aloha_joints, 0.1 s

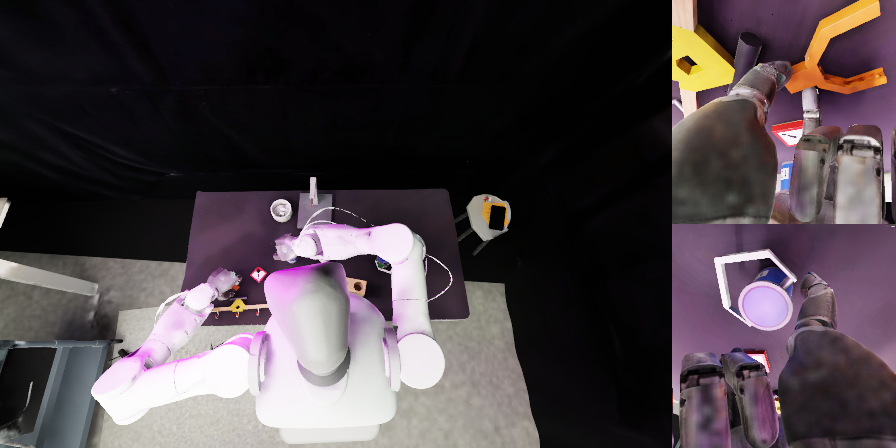R joints 99 -3 -32 83 -126 -2 9, 390 139 93, 36 0 -93, 0 -100 0, 92, tips -55 -48 194, -55 -161 197, -24 -81 96, -2 -80 90, 17 -88 80. L joints -69 -76 122 109 -136 -11 10, 262 374 12, 0 0 -100, 96 -30 0, 17, tips -41 82 185, -40 115 191, -24 86 93, -4 87 86, 15 92 76. Camera 41 -14 1267, 36 -2 -93, -3 -100 2
[-1.199, -1.327, 2.125, 1.905, -2.375, -0.194, 0.182, 0.18, -0.041, 0.082, 0.185, -0.040, 0.115, 0.191, -0.024, 0.086, 0.093, -0.004, 0.087, 0.086, 0.015, 0.092, 0.076, 1.732, -0.049, -0.559, 1.449, -2.203, -0.040, 0.162, 0.98, -0.055, -0.048, 0.194, -0.055, -0.161, 0.197, -0.024, -0.081, 0.096, -0.002, -0.080, 0.090, 0.017, -0.088, 0.080]

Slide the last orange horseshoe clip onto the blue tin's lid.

[-1.214, -1.234, 2.243, 1.976, -2.393, -0.104, 0.263, 0.00, -0.041, 0.082, 0.185, -0.040, 0.115, 0.191, -0.024, 0.086, 0.093, -0.004, 0.087, 0.086, 0.015, 0.092, 0.076, 1.694, -0.073, -0.522, 1.415, -2.119, -0.037, 0.163, 0.52, -0.047, -0.068, 0.196, -0.044, -0.133, 0.201, -0.024, -0.081, 0.096, -0.002, -0.080, 0.090, 0.017, -0.088, 0.080]
